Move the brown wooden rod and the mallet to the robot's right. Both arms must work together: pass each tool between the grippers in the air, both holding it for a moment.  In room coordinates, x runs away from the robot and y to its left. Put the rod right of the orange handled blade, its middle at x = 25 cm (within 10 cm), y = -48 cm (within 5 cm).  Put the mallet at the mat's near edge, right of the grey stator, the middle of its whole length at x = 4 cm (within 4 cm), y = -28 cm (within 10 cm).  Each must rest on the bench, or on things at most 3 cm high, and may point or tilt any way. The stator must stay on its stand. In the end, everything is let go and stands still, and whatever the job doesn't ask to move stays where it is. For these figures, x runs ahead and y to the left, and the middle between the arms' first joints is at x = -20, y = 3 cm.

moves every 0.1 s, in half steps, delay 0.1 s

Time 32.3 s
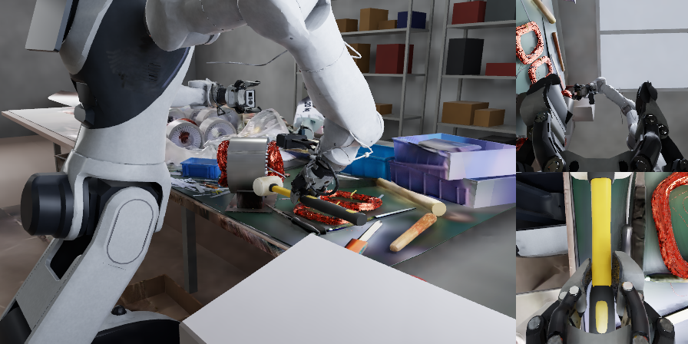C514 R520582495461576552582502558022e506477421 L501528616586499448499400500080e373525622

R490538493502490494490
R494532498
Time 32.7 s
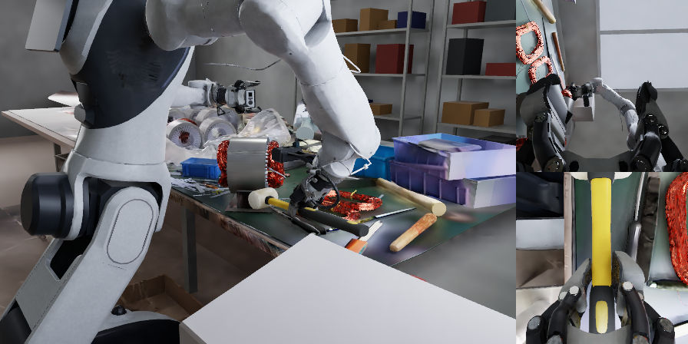C514 R519589494461577550579500561022e507483422 L501528616586499448499400500080e373525622

R500526500
R501520498
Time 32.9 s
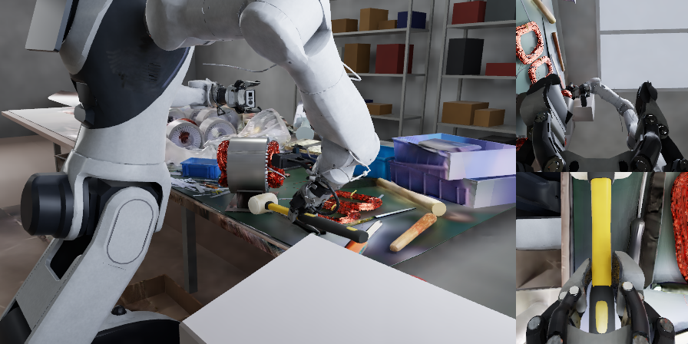C514 R519592494461577550579500561022e507485422 L501528616586499448499400500080e373525622

R501516498
R500516500
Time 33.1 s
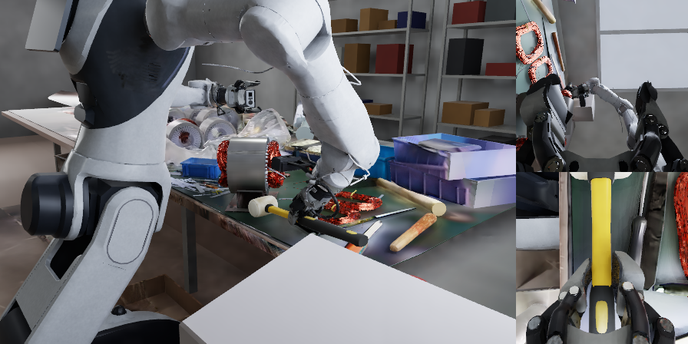C514 R519593494461577550579500561022e507486422 L501528616586499448499400500080e373525622

R500516500
R500516500
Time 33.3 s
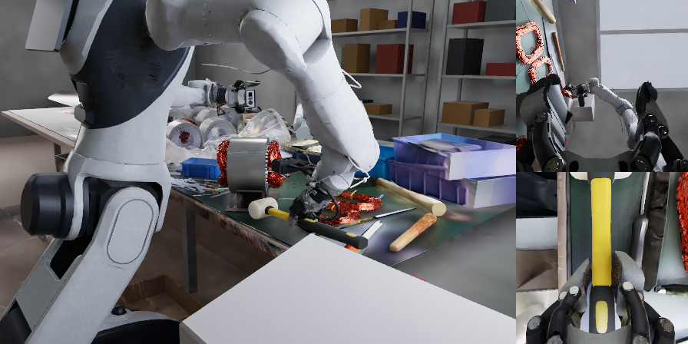C514 R519595494461577551579500561022e507488422 L501528616586499448499400500080e373525622

R501514498
R500510500
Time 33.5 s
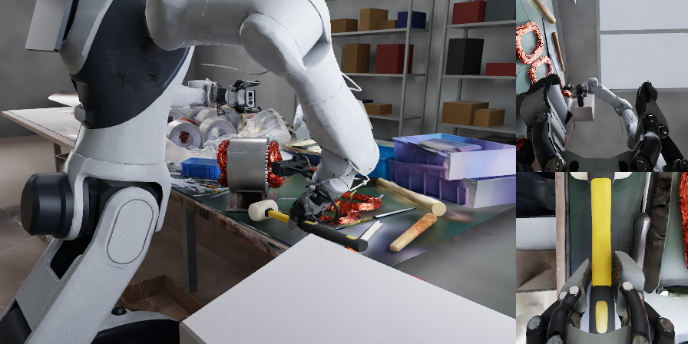C514 R519596494461577551579500561022e507489423 L501528616586499448499400500080e373525622

R501506498
hold
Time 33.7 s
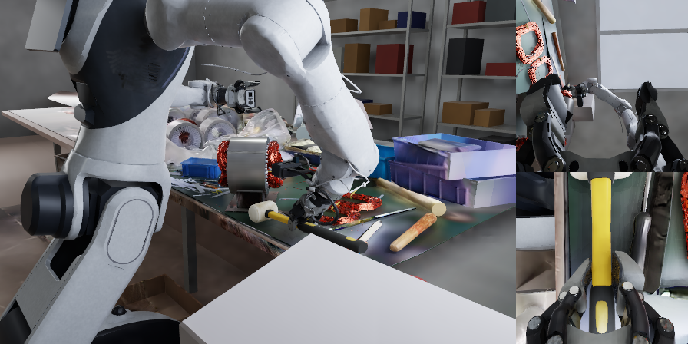C514 R519597494461577551579500561022e507489423 L501528616586499448499400500080e373525622

hold
hold
hold
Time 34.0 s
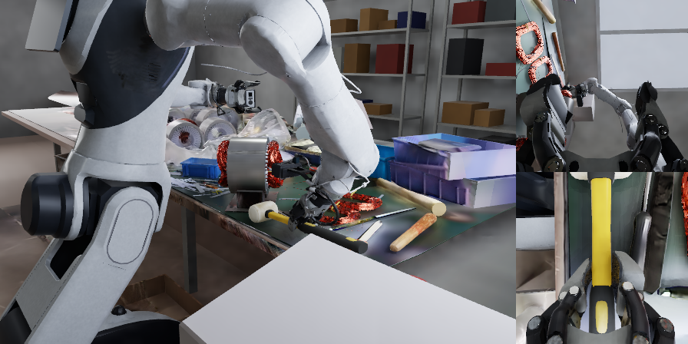C514 R519597494461577551579500561022e507489423 L501528616586499448499400500080e373525622

hold
hold
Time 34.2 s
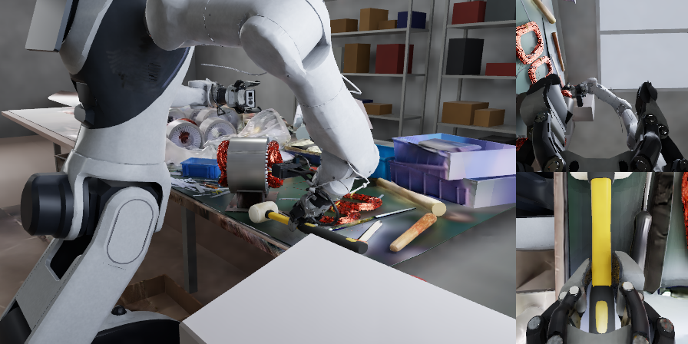C514 R519597494461577551579500561022e507489423 L501528616586499448499400500080e373525622

hold
R498500499500500500517
R500500500500500500517
R500500500500500500515
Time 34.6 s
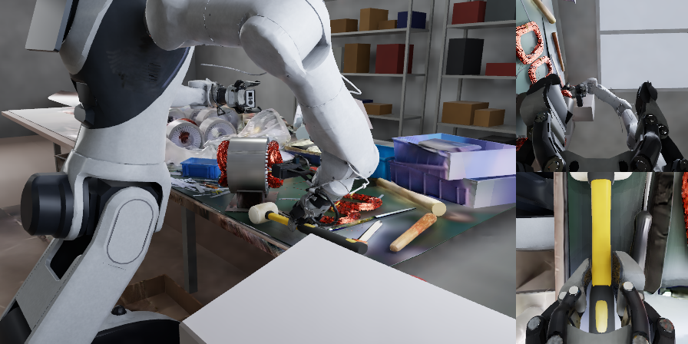C514 R519597494461576551579500561035e507489423 L501528616586499448499400500080e373525622

hold
hold
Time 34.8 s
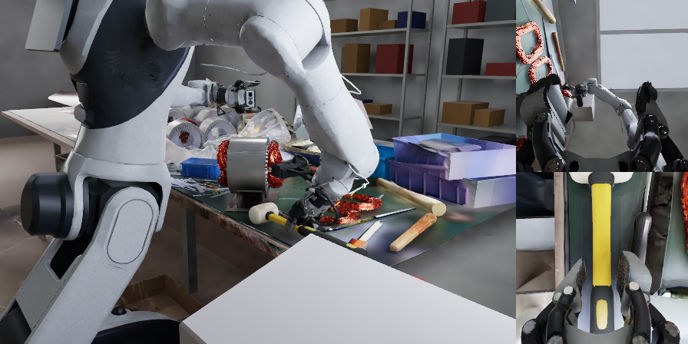C514 R519597494461576551579500561038e507489423 L501528616586499448499400500080e373525622

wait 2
R500482500
R500464500
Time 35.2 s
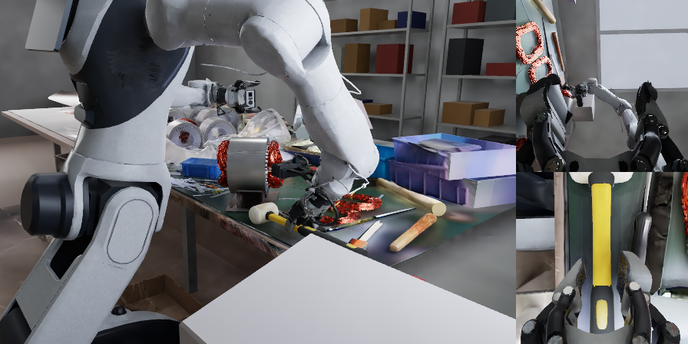C514 R519596494461576551579500561038e507488422 L501528616586499448499400500080e373525622

R503434497
R508414496
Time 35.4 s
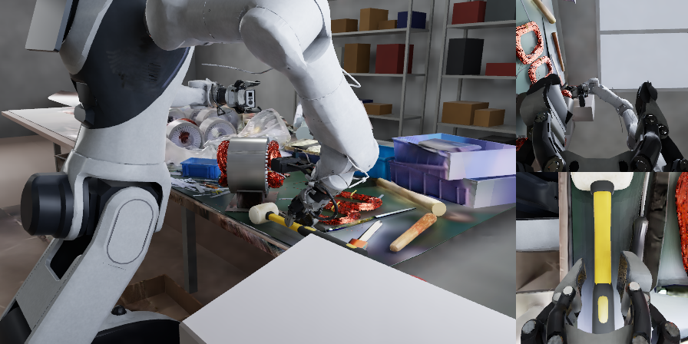C514 R518590494460576551579501561038e507483422 L501528616586499448499400500080e373525622

R516396495501500498523
R518388495500500500523
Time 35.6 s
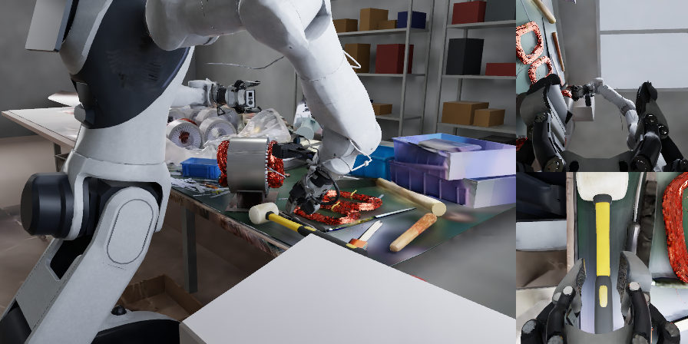C514 R519580493460576551580501561047e506475421 L501528616586499448499400500080e373525622

R521382494501498498534
R523382494501498498522e483396516
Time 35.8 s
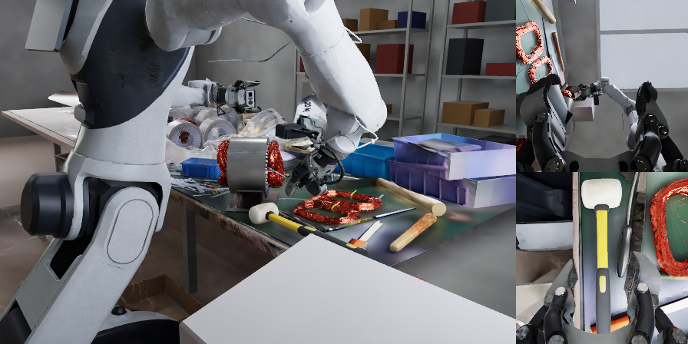C514 R521568493460576551579501561068e504465421 L501528616586499448499400500080e373525622

R516430496499500497512e493430517
R504482495
